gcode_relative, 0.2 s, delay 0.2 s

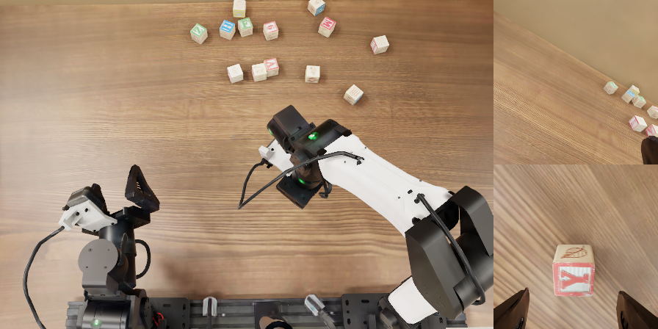R 249 -79 62, 0 1 -100, 76 -65 0, 54. L 238 273 170, 98 15 -15, 20 -87 45, 91. Camera 29 33 893, 31 0 -95, -2 -100 -1

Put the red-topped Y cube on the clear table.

T1 G91 G1 X-0.1 Y0.4 Z-4.6 A-0.2 B0.3 C0.1 S54.2
